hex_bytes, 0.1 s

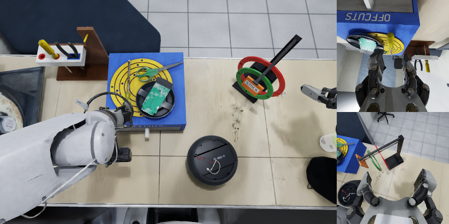R 388 457 212, -21 58 79, 97 0 25, 121. L -149 565 166, 2 87 49, -100 5 -4, 46. Camera 753, 0 96 28, 100 0 0

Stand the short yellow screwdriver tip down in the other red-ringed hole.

80080080080080080000080C7ED8027FF80081A9E0
